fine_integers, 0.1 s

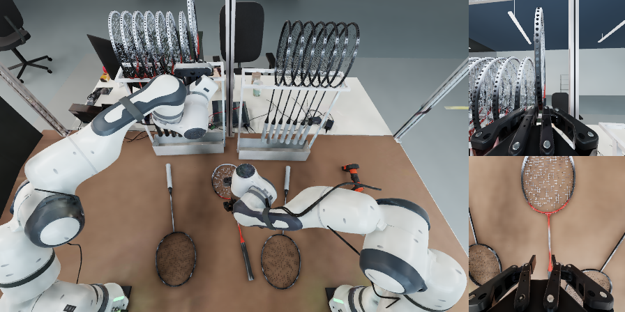R 370 -28 146, -4 5 -100, 21 -98 -6, 41. L 780 147 681, 98 7 16, 7 -100 1, 10. Camera 6 8 1116, 58 -2 -81, 1 -100 3
36966,-2791,14560,-30693,-3353,592,4066,77993,14727,68133,-20061,-813,-23522,1001

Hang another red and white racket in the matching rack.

36754,-3858,9188,-31220,-3557,254,3977,79799,15082,63436,-21382,-819,-22329,3
